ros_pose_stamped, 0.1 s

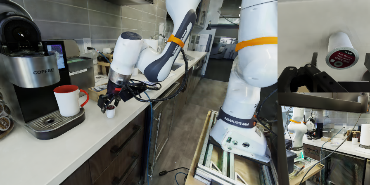R 487 250 43, 34 -2 -94, 5 100 0, 76. Camera 88 642 376, 48 -78 -41, -83 -55 6
pose: {position: {x: 0.4867, y: 0.2495, z: 0.0435}, orientation: {x: 0.023, y: 0.985, z: -0.005, w: 0.173}}
gripper: {position: 0.0765}

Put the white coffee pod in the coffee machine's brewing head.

pose: {position: {x: 0.4849, y: 0.2485, z: 0.0428}, orientation: {x: 0.023, y: 0.985, z: -0.004, w: 0.172}}
gripper: {position: 0.0758}
